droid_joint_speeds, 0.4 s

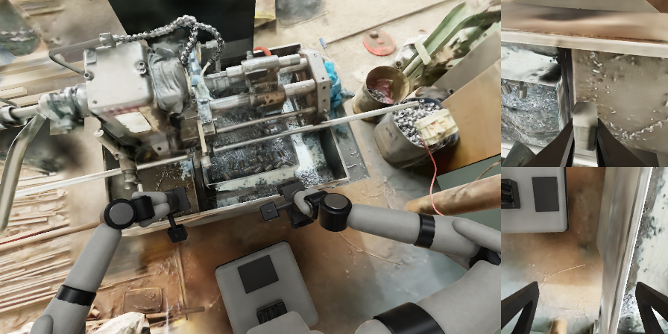R joints -54 79 -68 -142 9 46 -51, 311 -164 196, 1 19 -98, 100 -2 1, 82. L joints -59 51 -60 -97 -55 -51 -43, 450 131 187, 18 -19 -96, 11 98 -18, 17. Camera 256 -22 986, 26 -10 -96, -35 -94 0

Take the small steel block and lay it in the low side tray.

[-0.10, 0.18, 0.04, 0.17, 0.57, -0.61, 0.14, 0.19, 0.05, 0.10, -0.04, -0.32, 0.20, 0.24, 0.18, 1.00]
